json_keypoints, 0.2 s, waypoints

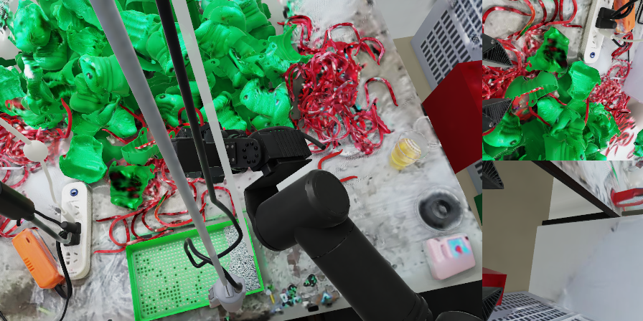R 482 -229 116, 80 13 -59, 16 -99 0, 108. L 383 583 126, 40 60 -69, 90 -12 41, 42. Camera 99 524 773, 36 -7 -93, -19 -98 0
{"right": {"points": [386.0, -244.0, 186.2, 471.9, -165.4, 115.9, 491.9, -291.8, 115.5]}, "left": {"points": [335.6, 511.1, 209.1, 411.4, 579.4, 138.8, 355.4, 587.1, 113.2]}}

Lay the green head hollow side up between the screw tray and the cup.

{"left": {"points": [358.3, 521.2, 216.1, 423.3, 594.9, 140.8, 367.5, 592.4, 115.2]}}
